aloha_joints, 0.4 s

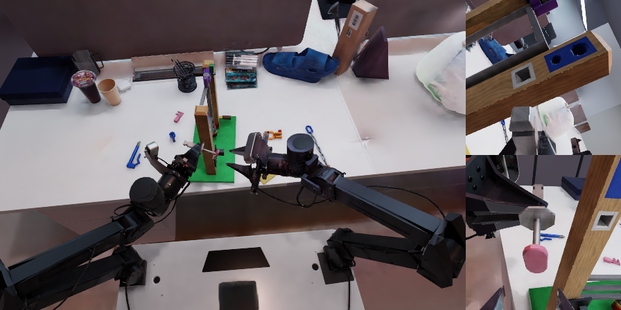R joints 38 60 38 12 -31 -16, 226 -8 240, 33 93 -17, 94 -31 14, 34. L joints -51 48 22 30 -17 -65, 254 85 259, 84 -55 4, -24 -29 93, 12. Camera -145 8 863, 52 -3 -85, -8 -100 -2
[-0.891, 0.843, 0.382, 0.530, -0.300, -1.134, 0.13, 0.657, 1.049, 0.660, 0.212, -0.533, -0.273, 0.39]

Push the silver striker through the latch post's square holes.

[-0.891, 0.844, 0.382, 0.531, -0.299, -1.132, 0.00, 0.652, 1.051, 0.663, 0.225, -0.541, -0.276, 0.40]
